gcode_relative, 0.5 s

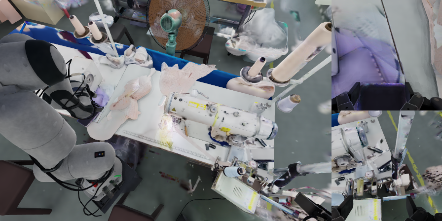R 349 -354 397, 48 2 -88, 2 -100 -1, 89. L 229 657 9, 43 4 -90, 10 -100 0, 78. Camera 134 23 920, 34 26 -91, 61 -79 0

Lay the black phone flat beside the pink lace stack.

T2 G91 G1 X-7.5 Y10.8 Z0.0 A-0.1 B-0.1 C-9.6 S37.8
